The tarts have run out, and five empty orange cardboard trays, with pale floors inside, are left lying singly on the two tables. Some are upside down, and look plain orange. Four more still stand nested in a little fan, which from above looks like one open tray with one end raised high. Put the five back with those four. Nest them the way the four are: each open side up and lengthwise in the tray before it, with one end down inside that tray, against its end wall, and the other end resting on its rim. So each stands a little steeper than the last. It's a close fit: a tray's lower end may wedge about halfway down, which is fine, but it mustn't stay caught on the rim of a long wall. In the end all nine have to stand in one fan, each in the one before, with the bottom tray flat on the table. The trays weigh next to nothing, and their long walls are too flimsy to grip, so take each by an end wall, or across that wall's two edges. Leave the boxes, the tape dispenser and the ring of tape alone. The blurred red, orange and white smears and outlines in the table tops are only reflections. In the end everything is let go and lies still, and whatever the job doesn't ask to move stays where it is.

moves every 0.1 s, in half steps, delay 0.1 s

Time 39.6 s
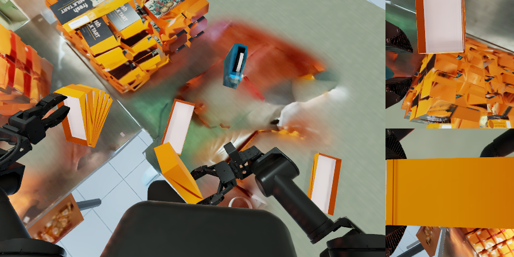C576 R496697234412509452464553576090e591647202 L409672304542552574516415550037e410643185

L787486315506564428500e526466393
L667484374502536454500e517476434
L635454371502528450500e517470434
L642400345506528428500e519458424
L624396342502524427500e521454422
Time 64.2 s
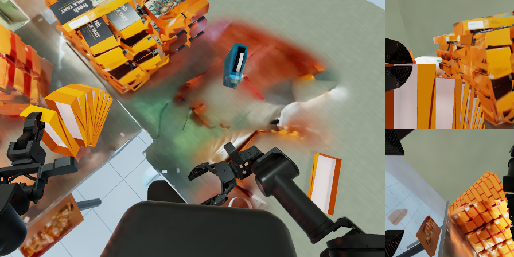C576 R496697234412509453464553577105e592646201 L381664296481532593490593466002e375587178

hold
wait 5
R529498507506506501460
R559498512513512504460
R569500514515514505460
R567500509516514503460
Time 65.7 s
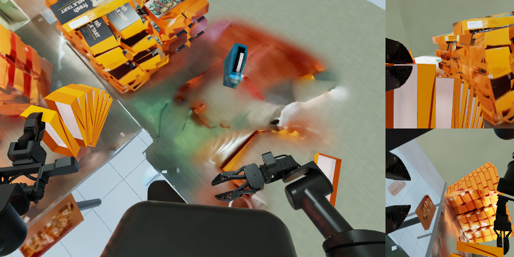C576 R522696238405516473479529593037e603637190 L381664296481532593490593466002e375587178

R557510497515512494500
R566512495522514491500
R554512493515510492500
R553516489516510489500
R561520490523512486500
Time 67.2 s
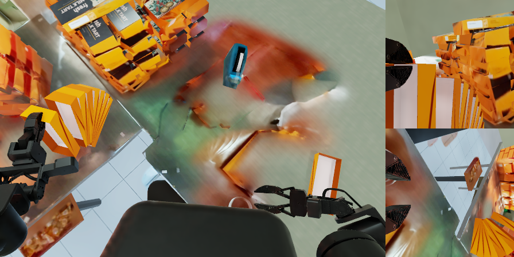C576 R559710231417555508504492600037e608620170 L381664296481532593490593466002e375587178

R544518489505508481500
R557526487507508473500
R547520488504506478500
R546518491501508480500
R560524492500508474500
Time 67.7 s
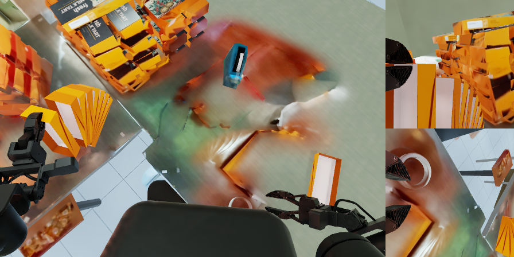C576 R572717228431571515508487599037e606615163 L381664296481532593490593466002e375587178

R548518490499506480500
R550514492499508480500
R562520492498508473500
R552514492498508477500
R554510495495508479500
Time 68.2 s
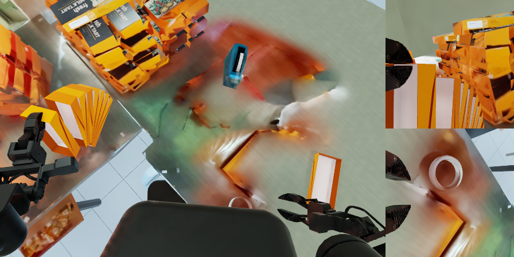C576 R584721226446582517511486598037e604612159 L381664296481532593490593466002e375587178

R564512492494508475500
R554508495495506479500
R552504492493508481500
R564506491492510476500
R554504493493508481500
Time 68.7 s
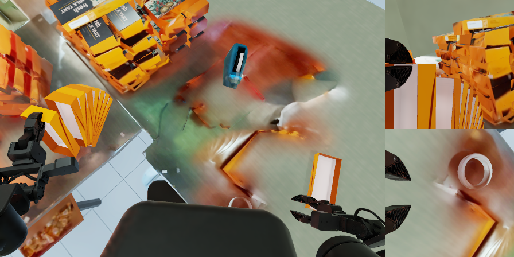C576 R600724224465593515516490598037e602609155 L381664296481532593490593466002e375587178

R554500491491508480500
R567498489490510476500
R554496491493508481500
R550492490491508482500
R555492487489510482500
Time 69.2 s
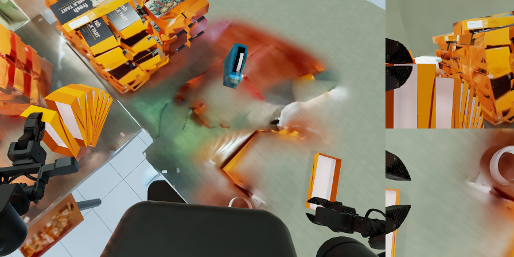C576 R614724221483598509521495598037e601608153 L381664296481532593490593466002e375587178

R552492491490508484500
R530494493495504491500
R523494494497504491500
R528494492495504491500
R526496492495504493500
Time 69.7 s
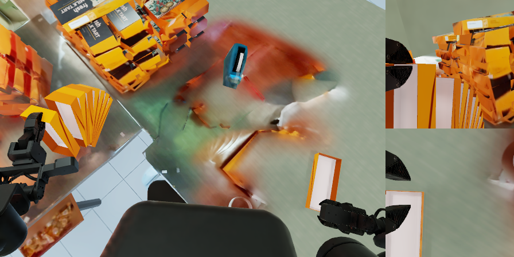C576 R623722219493600504526498596037e600607153 L381664296481532593490593466002e375587178

R521496493495504493500
R519496495497502493500
R514496498497502495500
R515496496497502495500
R516496499499502496500
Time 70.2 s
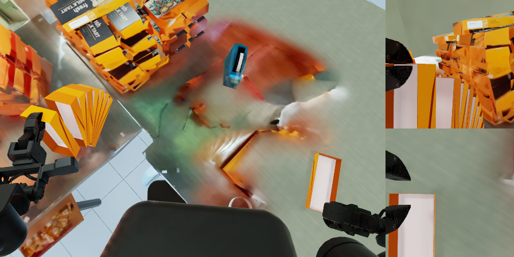C576 R627721217498600501529500596037e600607153 L381664296481532593490593466002e375587178

R514498498499502496500
R511498498
R504500501
hold
hold
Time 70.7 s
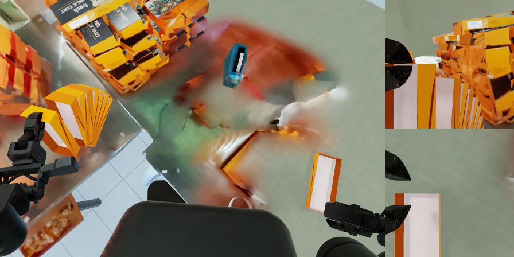C576 R629721217500600500529500596037e601607153 L381664296481532593490593466002e375587178

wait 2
R500512500 L501504504
R500524500 L503508507
R498530500 L502510511
R498530500 L502510511
R498530500 L502510512
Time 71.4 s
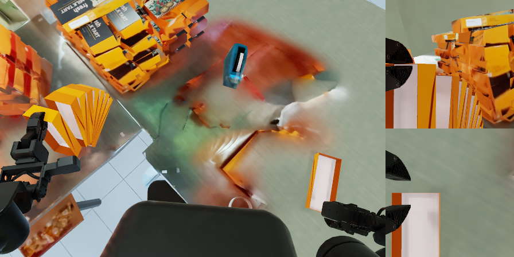C576 R629726217500600500530500596037e601610155 L382666297481533593490593465002e374588181

R498530502 L502510511
R498530502 L502510512
R496530501 L504510515
R496530499 L503510517498500500499
R498530502 L503510517
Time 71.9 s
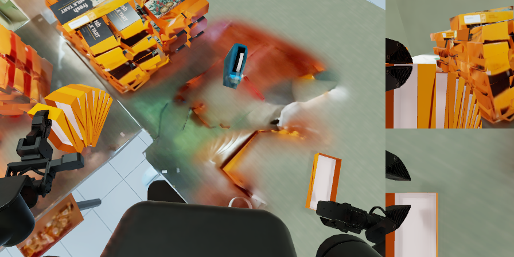C576 R629733217500600500530500595037e602613158 L383669300482533592490593465002e372590187

R498530502 L502510514
R498530502500498500489 L503512519
R496530499500498500489 L503516521
R498520502500500500492 L503510517
R498512502500500502470 L502506512
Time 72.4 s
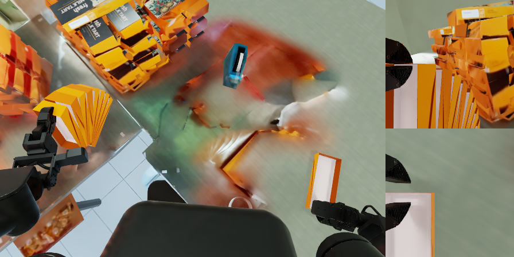C576 R629740217500600500529500596027e602617160 L384673304482534592490593464002e371591194

R500508502500500500472 L502506512
R498504500500500500481 L500504512504500501499
R496502499 L501502508
R496500501 L499502504502500498537
L499502504502500498537
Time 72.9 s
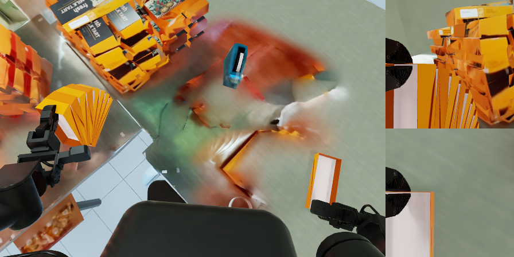C576 R629741217500600499529500596002e602617161 L384674306482532593491593466007e370591198

R498498500 L498500500500500500530
R498494500 L498496498500500500512
R498474500 L493484479
R500456500 L490474464
R502438500 L483460446
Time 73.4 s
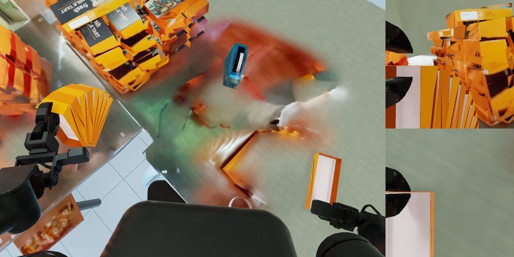C576 R629737217500600499529501596002e602615159 L384671302482532593491594466037e372590191

R502426498 L481446442
R491436515503494496498 L475448445502496500500
R483450530503490492498 L469454454
R470458544504484490498 L468460462505494497500
R468460547504480488498 L465460466507492497500
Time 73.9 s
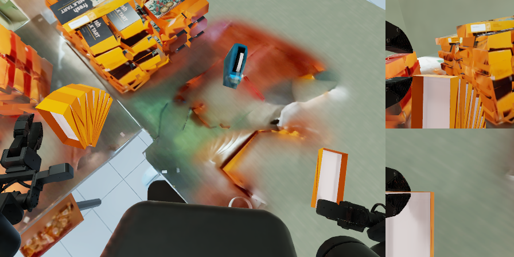C576 R626722222505600501523498597002e601609155 L378660289480531593493594467037e378584170

R475478528501486494498 L479476482504494499500
R486492510 L493490495
L500498502
hold
R480496523503488494498
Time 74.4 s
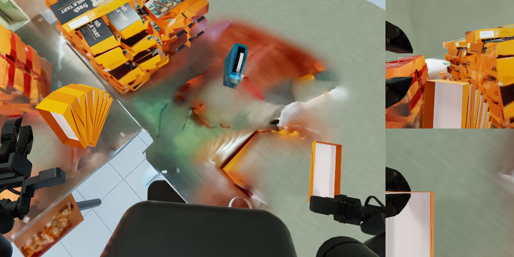C576 R623720226507600502517497599002e602609155 L375657287478529593494595469037e381582165

R462492544504478490498
R457492541503482494498
R457496541505482495498
R452500547505476493498
R448500546505478493498
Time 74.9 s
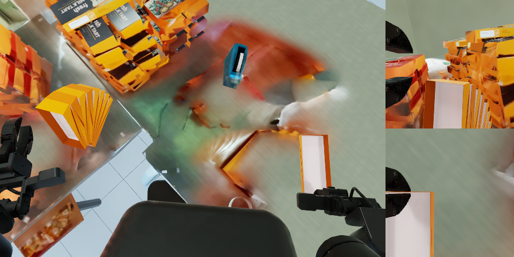C576 R614719236515599507498493600002e603611157 L375657287478529593494595469037e381582165

R448502544505478493498
R441504547505476493498
R441502547505476493498
R438502544507478495498
R436504544507476493498
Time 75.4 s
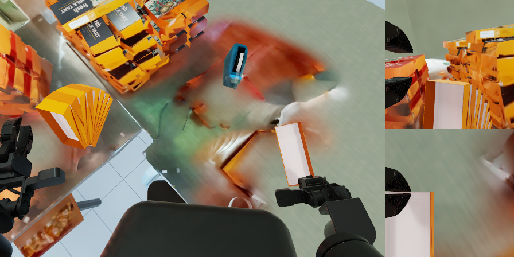C576 R601719247521597515478489597002e604617163 L375657287478529593494595469037e381582165

R438504542507476493498
R434504542507478493498
R434502542507476493498
R433502539507478493498
R435502538507478493498
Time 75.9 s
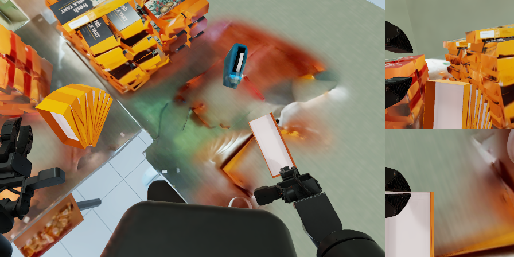C576 R587719257524593526457486589002e602625168 L375657287478529593494595469037e381582165

R429504535507476493498
R431504535508476491498
R428504532507478493498
R428502532509478493498
R430500531510478491498
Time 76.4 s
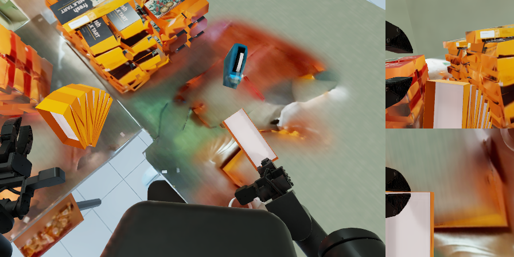C576 R570720266525589539439484577002e598633174 L375657287478529593494595469037e381582165

R429502527508478491498
R427500526508478491498
R427500526510478491498
R427500526509478493498
R425500524509478493498
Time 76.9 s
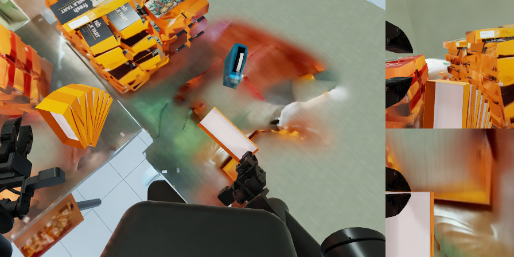C576 R553719273524583550423484562002e591640179 L375657287478529593494595469037e381582165

R427498524510478491498e463526514
R424498520510478491498e462524512
R426498520512480492498
R426498518512480492498
R424498516510478491498
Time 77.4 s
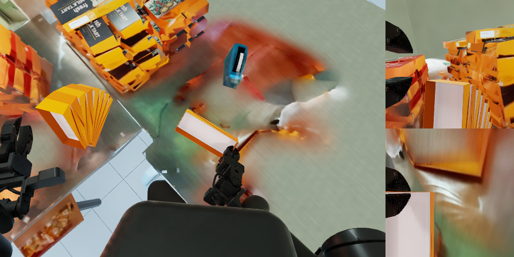C576 R535718279521575563412486545002e583645183 L375657287478529593494595469037e381582165

R424498516512478492498
R433496515511480494498
R456500507505488497498
R464498506505490497498
R464498506507490495498
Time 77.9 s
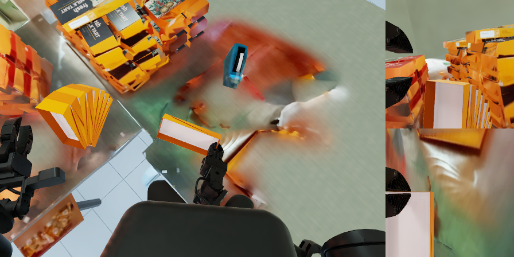C576 R522717282515569571406488531002e578649187 L375657287478529593494595469037e381582165

R463500504505490495498
R471500505505492497498e496508522
R477498504504494499498e502506523
R483498503502494498498
R485500504502496498498
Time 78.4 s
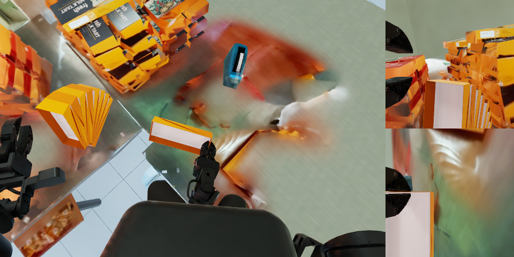C576 R515717283512565575404489524002e576650190 L375657287478529593494595469037e381582165

R487500504503496496498
R484500501502496498498
R484498501502496498498
R491500503
R496500501e504502511
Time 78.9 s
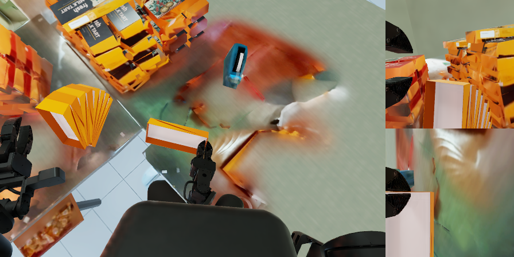C576 R512717283511564576403491521002e575651191 L375657287478529593494595469037e381582165

Re505502509
hold
hold
hold
L495506491499496496500e505502493
L481528470496484487500e516516476
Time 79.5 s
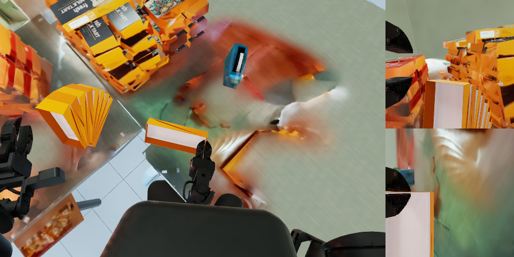C576 R511717283511564577403491521002e576651192 L375657287477529593495595469037e383584163

L471562440490470474500e534536457
L483598418489458458500e552560442
L519626412489452443500e569586439
L577648426490452427500e586610447
L645650457494456414500e597626464
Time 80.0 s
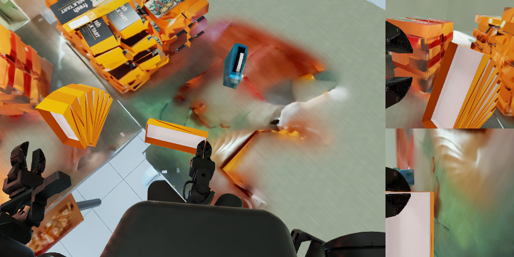C576 R512717283511564576403491521002e576651192 L376683268463551577545583467037e396599154

L713632501499466407500e606634485
L762596544506478406500e606632508
L780548573509490408500e601618525
L764504585511498421500e589598535
L710474576512502439500e569572536
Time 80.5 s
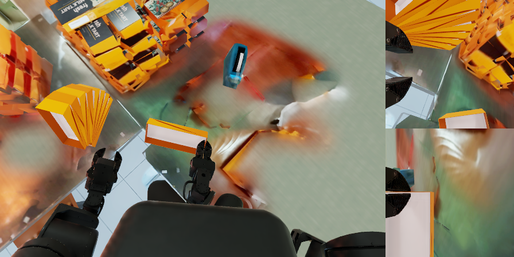C576 R512717283511564576403491521002e576651192 L436704276498567574595524480037e418626152

L636472549508504463500e542542525
L555486521505502485500e518518511
L515496505
hold
hold
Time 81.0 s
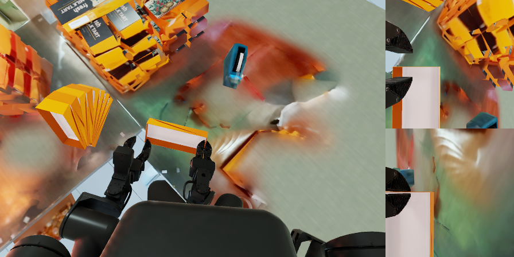C576 R512717283511564576403491521002e576651192 L453701283510563577597510479037e426634157

hold
L505508509
L505516517
L504518523
L507518521e481516529
L507516519e475514530
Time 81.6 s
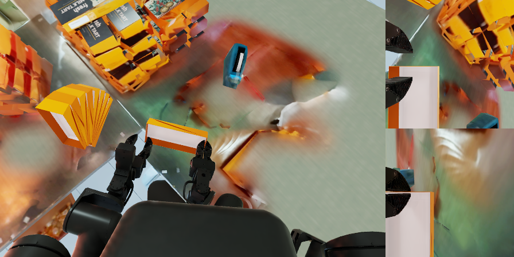C576 R512717283511564576403491521002e576651192 L454704286510563577598509480037e426637160

L504512515
L502510514
L502512514
L504512515
L504510513e487508520
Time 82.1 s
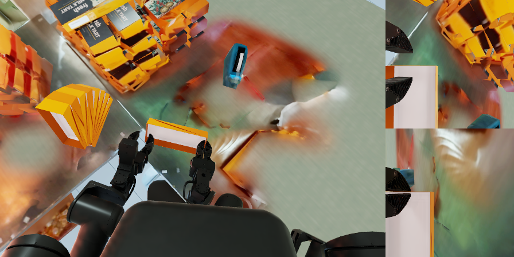C576 R512717283511564576403491521002e576651192 L454707290510563577597509479037e423640165

L502508512e483506519
L500506512
L502506511
L503506509
L503506509
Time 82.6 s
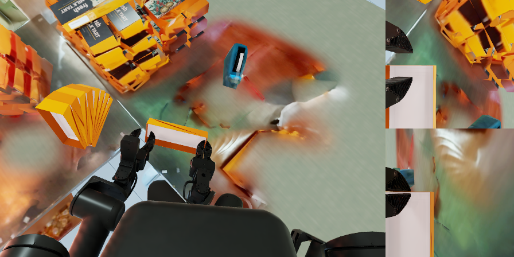C576 R512717283511564576403491521002e576651192 L455709292511563577597509479037e422641168

L501506506
L501504506500500500490e488502512
L501504506500500500490e486502512
L501504508500502500493
L501506506
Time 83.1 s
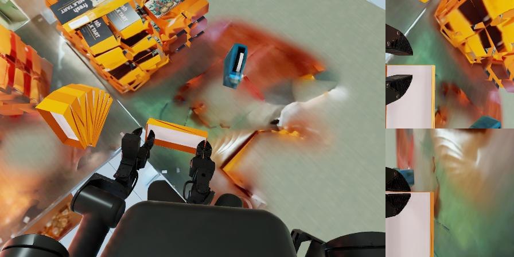C576 R512717283511564576403491521002e576651192 L455710294511563577597509479029e421642170

L501504506
L503504507
L503504507
L501504504
L501504504500500500472
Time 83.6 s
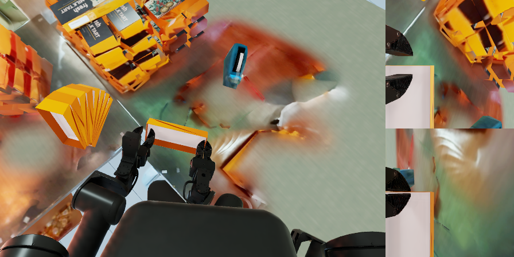C576 R512717283511564576403491521002e576651192 L455712295511564576597509479029e421643172

L503504507500500500472
L503502505500500500481
hold
Le491498505
Le491498505
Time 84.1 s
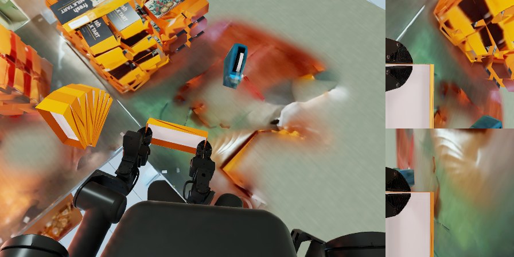C576 R512717283511564576403491521002e576651192 L456712296511564576597508479002e421643172

hold
hold
hold
R500500500500500500536
R500500500500500500536
R500500500500500500529
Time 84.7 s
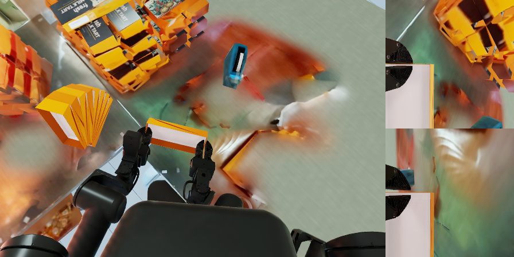C576 R512717283511564576403491521025e576651192 L455712296511564576597509479002e420643173

R500500500500500500512
hold
hold
hold
L503508509
L503516519
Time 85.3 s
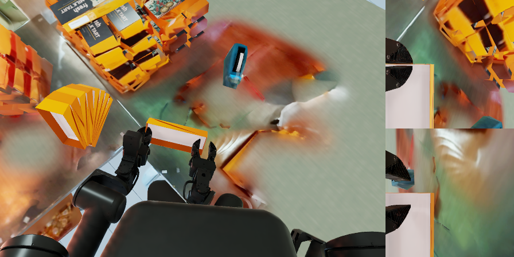C576 R512717283511564576403491521037e576651192 L455713296511564576597509479002e420644174

L504518523
L505516521
L505516521
L505518521
L506518523
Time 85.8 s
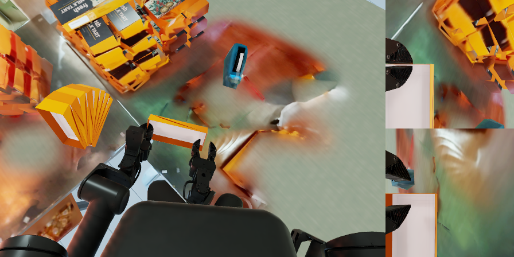C576 R512717283511564576403491521037e576651192 L456717302511564576597509479002e421647179

L506518523
L506518523e497510530
L503514519e492506525
L475488504510506504499
L451464490519512507499
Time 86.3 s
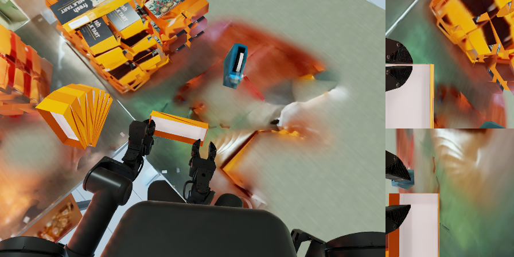C576 R512717283511564576403491521037e576651192 L456719307512561578597509478002e419646182

L432460472520516512499
L430456468518516511499
L429454464518516513499
L429452462520516515499
L432454458517516517499
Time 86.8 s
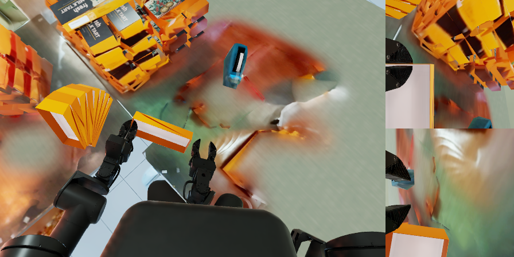C576 R512717283511564576403491521037e576651192 L439706300518546587591525468002e404634174

L430454456517516519499
L433454454516516523499
L435458453516516525499
L437458453516514527499
L437458453515512529499
